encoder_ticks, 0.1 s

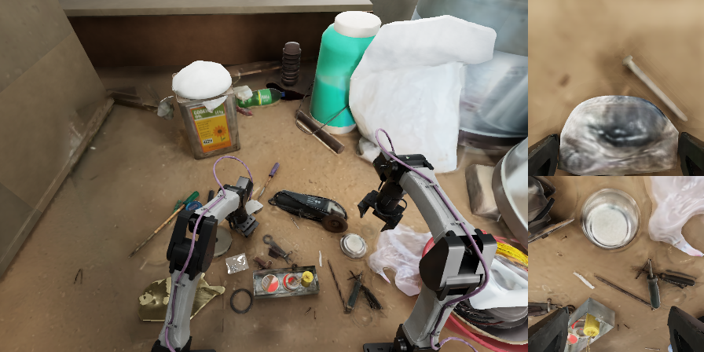R joints 2 110 107 -91 -5 48, 340 -282 201, -8 8 -99, -71 -70 0, 65. L joints -20 135 103 -52 3 23, 438 143 15, 7 -8 -99, -68 -73 1, 77. Camera -61 72 916, 64 -2 -77, -3 -100 -1
2076,3303,3262,1013,1993,2590,65,1819,3586,3217,1453,2077,2308,77

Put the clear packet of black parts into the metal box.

2076,3303,3262,1013,1993,2590,65,1819,3586,3217,1453,2077,2308,69
